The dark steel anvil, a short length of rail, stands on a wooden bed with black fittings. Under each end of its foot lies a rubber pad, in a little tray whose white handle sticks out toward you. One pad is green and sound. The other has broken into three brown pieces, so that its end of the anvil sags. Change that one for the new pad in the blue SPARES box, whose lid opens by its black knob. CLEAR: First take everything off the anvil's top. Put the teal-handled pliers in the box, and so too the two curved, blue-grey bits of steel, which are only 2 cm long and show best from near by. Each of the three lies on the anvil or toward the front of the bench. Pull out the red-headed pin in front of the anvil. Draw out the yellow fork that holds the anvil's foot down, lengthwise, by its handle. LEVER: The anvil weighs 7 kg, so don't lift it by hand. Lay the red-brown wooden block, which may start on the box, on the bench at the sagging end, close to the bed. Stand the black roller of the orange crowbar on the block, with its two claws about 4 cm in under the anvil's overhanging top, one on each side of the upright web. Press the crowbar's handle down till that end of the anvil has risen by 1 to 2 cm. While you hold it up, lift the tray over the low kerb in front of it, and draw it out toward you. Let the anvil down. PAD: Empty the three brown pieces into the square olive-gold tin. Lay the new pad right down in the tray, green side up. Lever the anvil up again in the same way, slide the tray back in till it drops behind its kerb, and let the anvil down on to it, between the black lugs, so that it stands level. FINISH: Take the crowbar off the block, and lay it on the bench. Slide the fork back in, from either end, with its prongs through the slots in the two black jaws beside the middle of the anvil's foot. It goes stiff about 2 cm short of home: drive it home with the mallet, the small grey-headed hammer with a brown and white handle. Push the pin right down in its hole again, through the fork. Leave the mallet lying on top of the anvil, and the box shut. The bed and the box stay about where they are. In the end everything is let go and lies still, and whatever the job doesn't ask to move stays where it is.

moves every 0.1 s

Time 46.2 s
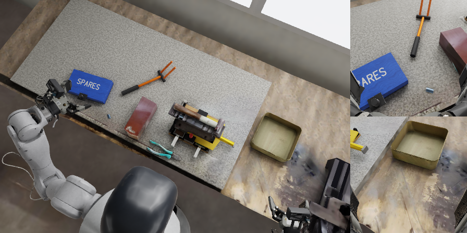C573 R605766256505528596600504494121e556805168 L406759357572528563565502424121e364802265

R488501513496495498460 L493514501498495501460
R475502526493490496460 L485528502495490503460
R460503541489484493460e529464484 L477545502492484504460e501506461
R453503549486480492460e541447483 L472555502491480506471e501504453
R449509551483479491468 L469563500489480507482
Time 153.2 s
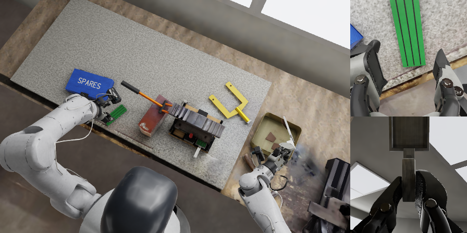C573 R622781307574504567455429554015e587734203 L422803346525594524558505419059e399683282

R496502500 L487511489497487492500
L494505496499494496500
L498502498
hold
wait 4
R500490500497499508490 L502510501500499500500
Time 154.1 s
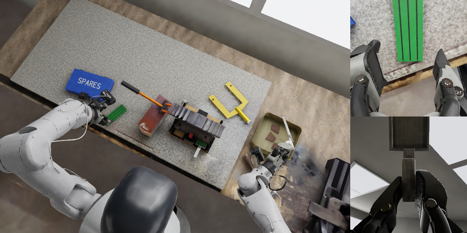C573 R621782307573506568455429555015e587734202 L419806345527593525565501424059e395684282

R500481500494499517490 L503519501500498500500
R493468495495500523490 L503523499
R483466491495499527490 L502522498
R465473482495497528490 L501519498
R453480475496497527490 L500516499
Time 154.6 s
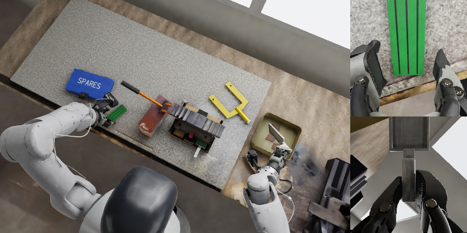C573 R612775301560548564487427567015e585732184 L421815345527593525566501425059e395688290

R444489473496496528490 L499509500
R442490474496497528490 L499503500
R442492478495498528490
R443493481494498527490
R443497485492499527490
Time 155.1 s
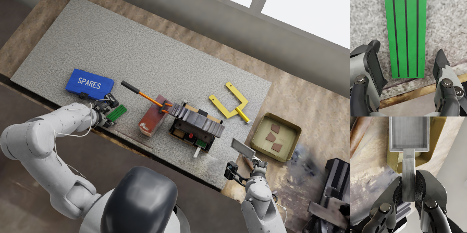C573 R582777288523579557521439577015e583735174 L421817345527593525566501425059e395689291

R442499489490500527490
R444503494489502526490
R445506498489503525490
R444514501489501523490
R444519503490500522490
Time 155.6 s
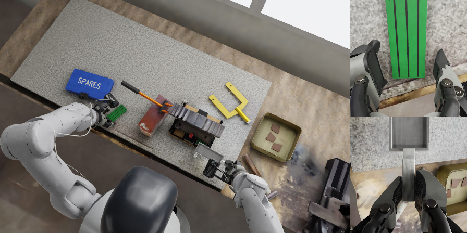C573 R552782286482590540545471584015e580721183 L420817345527593525566501425059e395689291

R444524505492499521490
R445527507493499520490
R445532507494498518490
R445535508495498517490
R448536507495497516490
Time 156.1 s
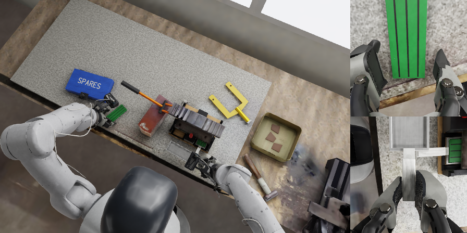C573 R524797290452582532549495587015e581719199 L420817345527593525566501425059e395689291

R452537505495497515490
R471528504497499509490e504515529
R487520501498499504490e504513516
R496514502
R499515502
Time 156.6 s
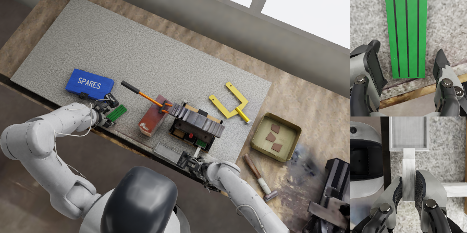C573 R514809291443577527547503588015e582723210 L420817345527593525566501425059e395689291

R499515501
R500515500
R500509500
R500503501
hold
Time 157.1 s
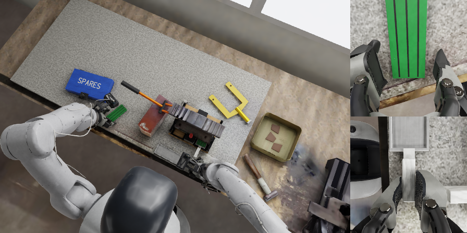C573 R514814291443577527547504588015e583725212 L420817345527593525566501425059e395689291

R500499502
R500499502
R500499502
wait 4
L500500500500499500460
L500500500500499500460
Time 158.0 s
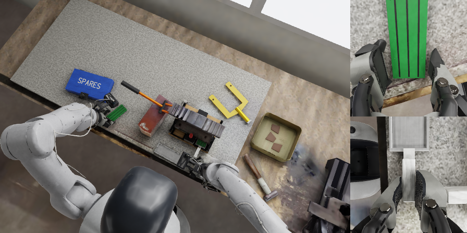C573 R514814292443577527547504588015e583725213 L420817345527593525566501425045e395689291

L500500500500500500460
L500500499500500500460
L500500499500500500460
L500500499499500500460
hold
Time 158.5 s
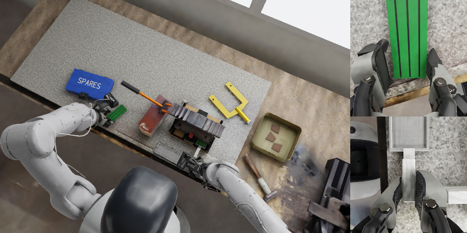C573 R514814292443577527547504588015e583725213 L420816345527593525566501425042e395688290

hold
L501486499
L501471499
L515457492502509499490
L529453481502517499490
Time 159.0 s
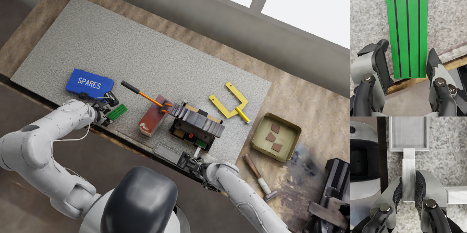C573 R514814292443577527547504588015e583725213 L424805342529593521560500420042e396683282

L544463472501525499490
L552475468501529499490
L553485466501530499490
L551488467501529499490
L552490467500529499490
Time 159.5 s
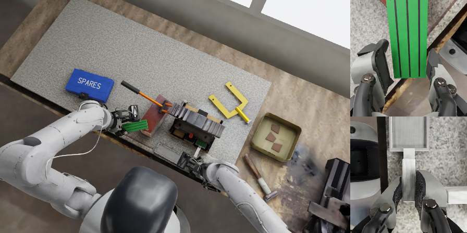C573 R514814292443577527547504588015e583725213 L448794325537593505514500401042e398680274

L554492466501530499490e501503509
L549496470501527499490e503505515
L545499472500525499490
L547516473500526499490
L552531471500529499490
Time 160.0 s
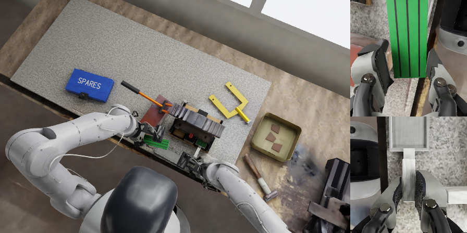C573 R514814292443577527547504588015e583725213 L472796311537592489466502406042e404683283

L539540476499521500490
L527541485499513500490
L514530492499506500490e518518525
L508519494e509512516
L506513496
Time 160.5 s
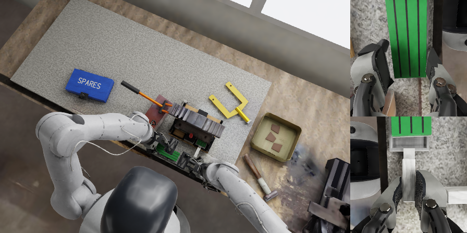C573 R514814292443577527547504588015e583725213 L482811306535592482451502413041e416691296

L505512496
L504507498
L502502499
hold
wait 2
L502502499500501500490
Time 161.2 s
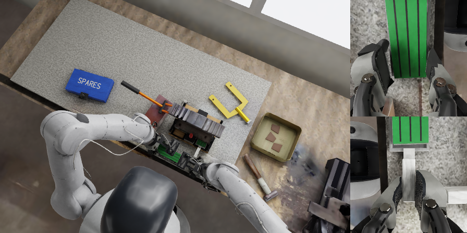C573 R514814292443577527547504588015e583725213 L483814305535592482451502413041e418692298

L502503499500503500490
L501503500
hold
hold
hold
L500500500500500500514
